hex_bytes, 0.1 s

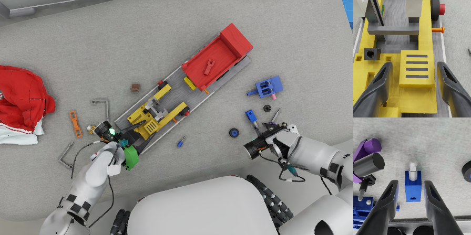R 235 1002 60, -17 93 33, -87 1 -49, 23. L -67 960 56, 68 44 58, 65 0 -76, 38. Camera 1023, 1 100 9, 100 -1 0

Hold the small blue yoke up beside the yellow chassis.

7FC7FF80F80080080074D80080080080080080016A
